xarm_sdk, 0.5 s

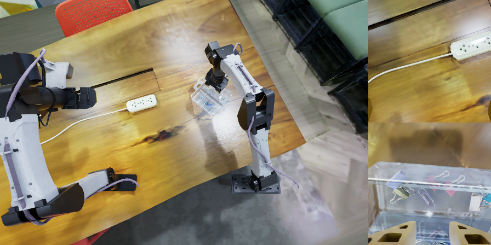R 440 -139 52, -4 0 -100, -59 -81 2, 26. L 270 356 312, 47 -1 -88, 1 -100 1, 94. Camera 14 -1 855, 30 1 -95, 1 -100 0
right.set_servo_cartesian([440.4, -139.4, 52.4, 178.8, 1.8, -36.0])
right.set_gripper_position(231)
left.set_servo_cartesian([270.0, 355.5, 312.2, 179.1, -27.8, 0.7])
left.set_gripper_position(848)

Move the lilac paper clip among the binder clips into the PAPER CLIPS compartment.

right.set_servo_cartesian([441.1, -134.4, 31.1, 179.1, 1.2, -35.4])
right.set_gripper_position(221)
left.set_servo_cartesian([270.0, 355.5, 312.2, 179.1, -27.8, 0.8])
left.set_gripper_position(850)
